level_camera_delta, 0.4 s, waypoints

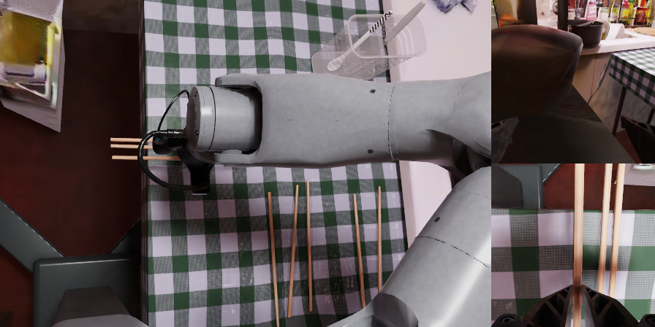R 162 804 144, 0 100 0, -4 0 100, 5. L -389 679 68, 31 30 90, 95 -3 -32, 83. Camera 857, 31 94 16, 95 -31 0

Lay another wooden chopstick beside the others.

R500524511500500499495
